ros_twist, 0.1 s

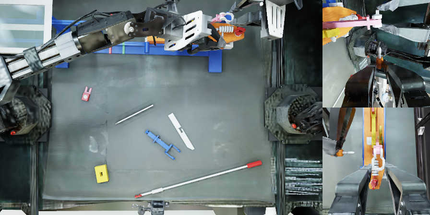R 231 -183 291, 0 58 -81, 100 -2 -1, 19. L 164 -148 294, -3 -91 -41, -1 -41 91, 10. Camera 10 -13 839, 2 0 -100, 0 -100 0

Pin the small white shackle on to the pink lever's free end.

right_twist: {linear: {x: 0.000, y: 0.000, z: 0.000}, angular: {x: 0.00, y: 0.00, z: 0.00}}
right_gripper: {position: 0.000}
left_twist: {linear: {x: 0.000, y: 0.000, z: 0.000}, angular: {x: 0.00, y: 0.00, z: 0.00}}
left_gripper: {position: 0.000}
